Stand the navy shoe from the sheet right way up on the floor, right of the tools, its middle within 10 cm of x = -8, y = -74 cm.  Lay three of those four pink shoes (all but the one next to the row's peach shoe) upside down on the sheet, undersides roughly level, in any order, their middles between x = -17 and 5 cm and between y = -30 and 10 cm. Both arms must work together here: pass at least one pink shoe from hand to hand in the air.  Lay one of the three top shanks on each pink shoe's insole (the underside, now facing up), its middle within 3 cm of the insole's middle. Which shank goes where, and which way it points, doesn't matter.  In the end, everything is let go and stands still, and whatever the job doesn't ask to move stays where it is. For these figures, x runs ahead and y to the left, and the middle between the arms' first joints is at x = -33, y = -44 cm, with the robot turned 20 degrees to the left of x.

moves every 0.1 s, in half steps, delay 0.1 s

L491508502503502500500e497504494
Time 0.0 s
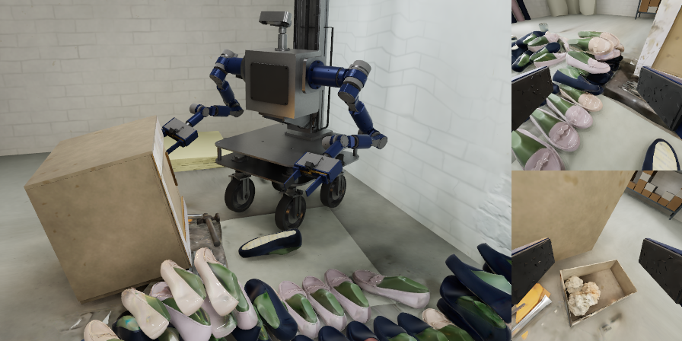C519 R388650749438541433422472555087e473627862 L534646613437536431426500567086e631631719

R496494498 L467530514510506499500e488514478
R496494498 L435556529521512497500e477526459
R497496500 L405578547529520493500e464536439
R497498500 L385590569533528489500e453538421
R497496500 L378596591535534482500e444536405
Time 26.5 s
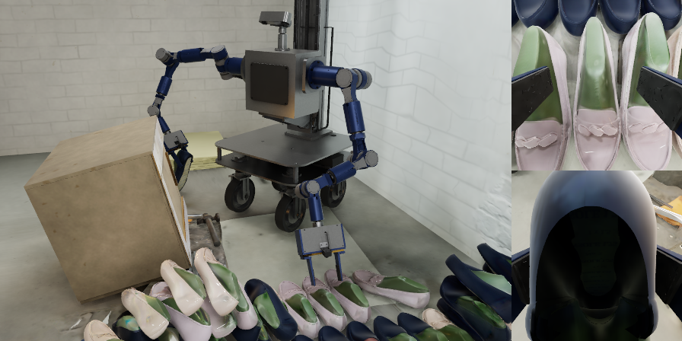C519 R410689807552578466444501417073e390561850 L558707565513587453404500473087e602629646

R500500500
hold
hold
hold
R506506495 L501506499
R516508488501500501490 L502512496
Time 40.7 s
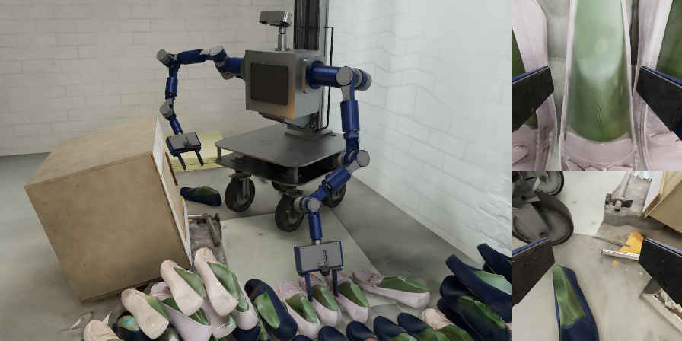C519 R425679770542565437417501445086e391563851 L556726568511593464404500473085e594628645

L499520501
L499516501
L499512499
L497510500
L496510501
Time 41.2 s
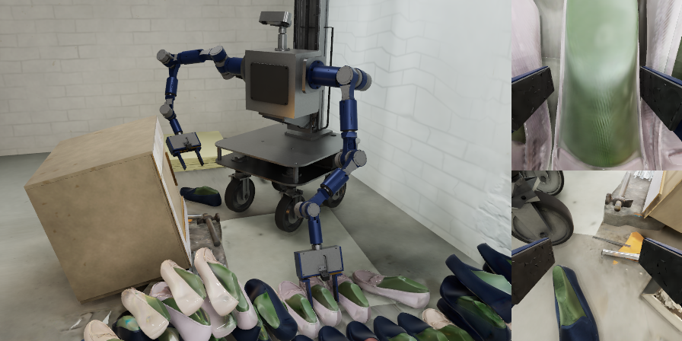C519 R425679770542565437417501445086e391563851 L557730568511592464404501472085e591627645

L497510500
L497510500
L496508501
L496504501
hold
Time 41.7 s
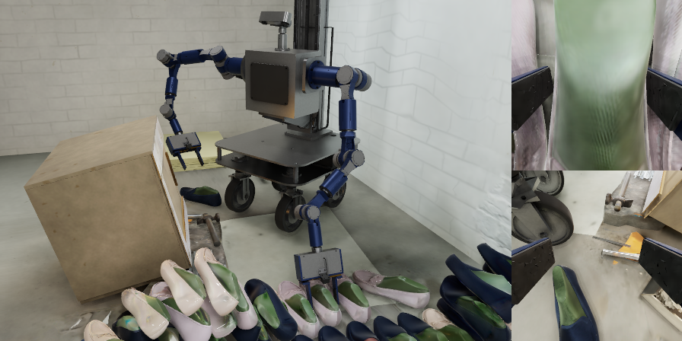C519 R425679770542565437417501445086e391563851 L557732567512592464404501471085e589627644

hold
hold
L499500501501502501460
L497500503501502501460
L500502503500500500460
L500500500500500500460
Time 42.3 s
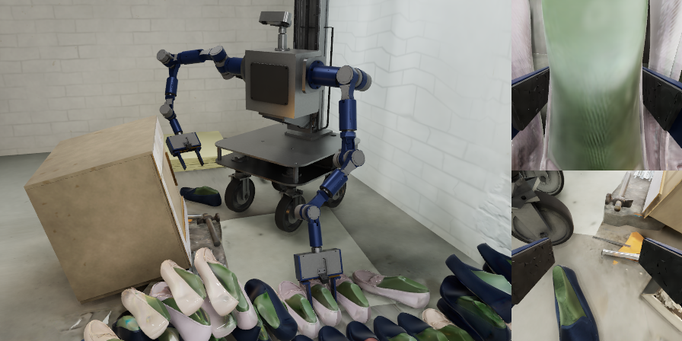C519 R425679770542565437417501445086e391563851 L556732568510593464404500473078e590627645

L500500500500500500460
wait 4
L500458500
L497414500
L497404506503500503490
L497406506506500503490
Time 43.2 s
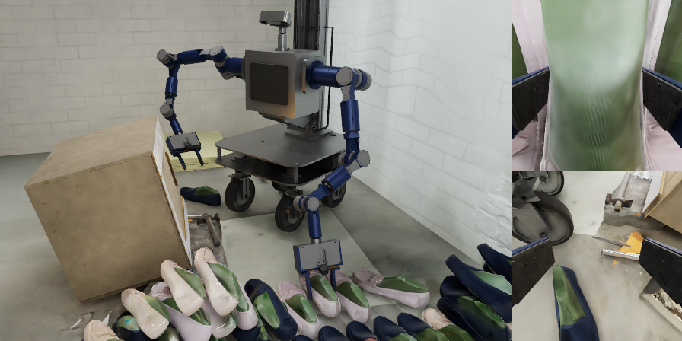C519 R425679770542565437417501445086e391563851 L555720570509594466404499472079e595627645

L490416519515498505490
L480422529522498510490
L475430538528496510490
L471430540531494510490
L468430539532496512490
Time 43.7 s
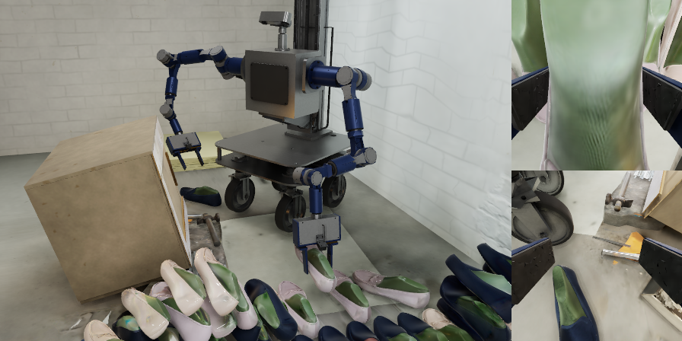C519 R425679770542565437417501445086e391563851 L551702578504599485405499470079e598624640

L471430542531496510490
L470428541531496510490
L470430541532496512490
L470428541530494513490
L471430542529496511490
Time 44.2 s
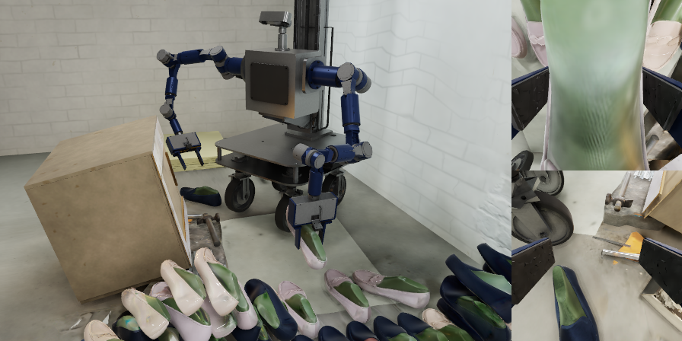C519 R425679770542565437417501445086e391563851 L544683589495599514406500466079e592617633

L483460523517498507490
L493490504
hold
hold
hold
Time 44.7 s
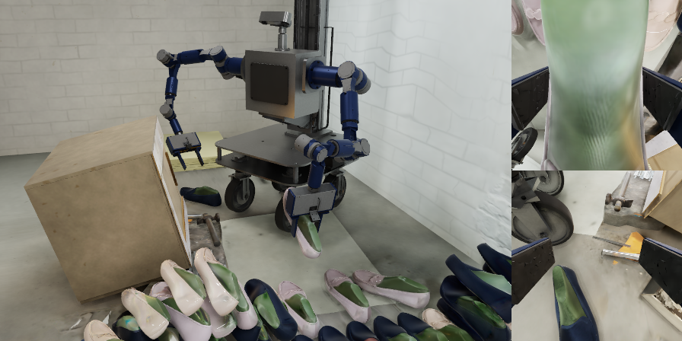C519 R425679770542565437417501445086e391563851 L541676593491597524407500465079e589614632

L488502514506498503490e493504504
L455512551518496514490e476520521
L414520605534494526490e458540546
L380516654549490537490e443552571
L364502687560486543490e433558593
L359484705570482545490e428554611
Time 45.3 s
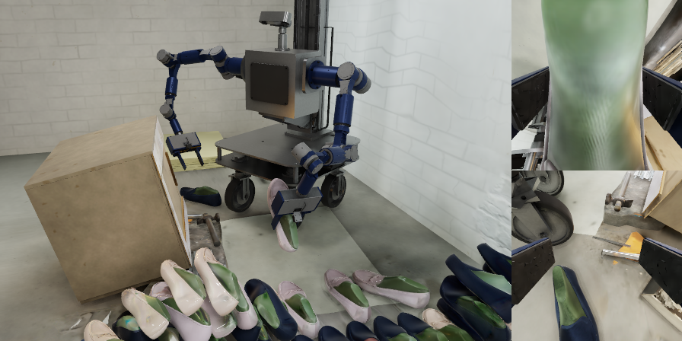C519 R425679770542565437417501445086e391563851 L517679624465577553411490455078e578623646

L368462703574482544490e426542618
L379438695577482544490e427530625
L399426672573482539490e434516621
L424428633561484531490e449504605
L445438598548486524490e462498583
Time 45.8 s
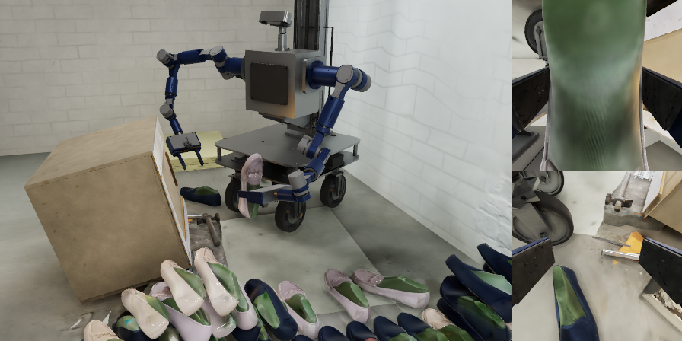C519 R425679770542565437417501445086e391563851 L490666667437520575423495436078e562630671

L470460557529492514490e476496551
L488482522511498506490e490498519
L497496503
hold
hold
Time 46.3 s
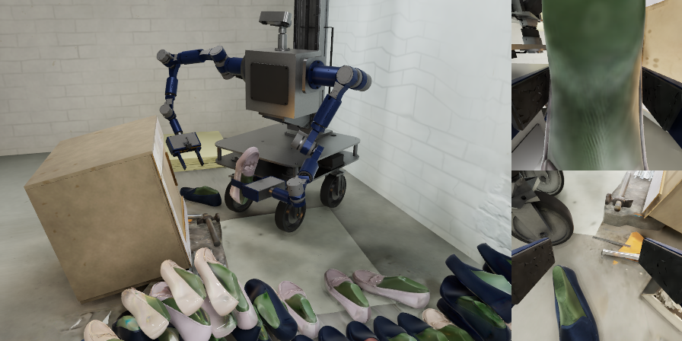C519 R425679770542565437417501445086e391564851 L484659677432501573427500432078e557630681

hold
R502502493499500499500e497508494
R506508468494494497500e491524478
R515512436489488497500e482546457
R530514405483482493500e481566437
R547514379478480490500e484586420
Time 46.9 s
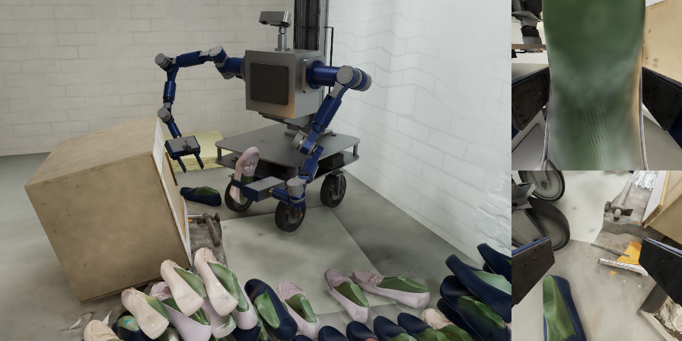C519 R427680757549559436421499439086e389574842 L484659677432500573427500432078e557630681

R565510360475482487500e496598409
R586502344473484482500e509612400
R599490344471486477500e528614399
R613476344470490473500e548616401
R614466357473496470500e561606410
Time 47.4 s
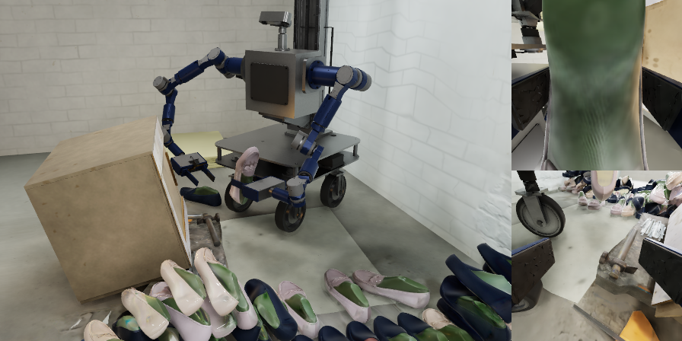C519 R447680721565535432429495430086e392597821 L484659677432500573427500432078e557630681

R611460373476500470500e571596417
R600456393479502471500e574580430
R582460415484502474500e570564443
R560468441490502480500e555544459
R536480465494502487500e534524475
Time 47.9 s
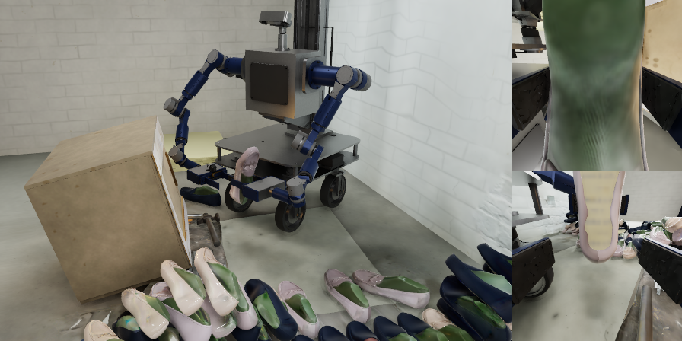C519 R471670692569504428428500431086e408619802 L484659677432500573427500432078e557630681

R513492488e513510491
hold
hold
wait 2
R523502471e518508475
R567504418e551516428
